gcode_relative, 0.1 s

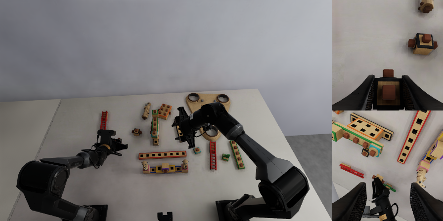R 278 -77 262, 25 47 -85, -90 -21 -38, 50. L 344 231 81, 72 -14 -69, -13 -99 6, 31. Camera -96 -35 887, 62 0 -79, -3 -100 -3

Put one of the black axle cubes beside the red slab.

T1 G91 G1 X-7.8 Y2.4 Z11.7 A0.8 B-2.5 C3.0 S49.9
T2 G91 G1 X-0.6 Y-12.7 Z10.3 A-3.6 B-1.3 C0.7 S0.0
